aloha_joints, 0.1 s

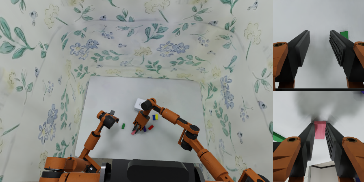R joints 146 -111 12 32 84 -75 -92, 353 82 21, -38 33 -86, -66 -75 1, 17. L joints -91 -94 126 -119 6 109 -15, 413 243 83, 23 -10 -97, -30 -95 2, 33. Camera 38 51 1327, 45 3 -89, 6 -100 0
[-1.596, -1.647, 2.194, -2.083, 0.103, 1.900, -0.265, 0.46, 2.546, -1.938, 0.211, 0.558, 1.459, -1.312, -1.605, 0.24]

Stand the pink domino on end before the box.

[-1.597, -1.647, 2.194, -2.083, 0.103, 1.900, -0.265, 0.48, 2.547, -1.891, 0.229, 0.677, 1.447, -1.323, -1.437, 0.05]
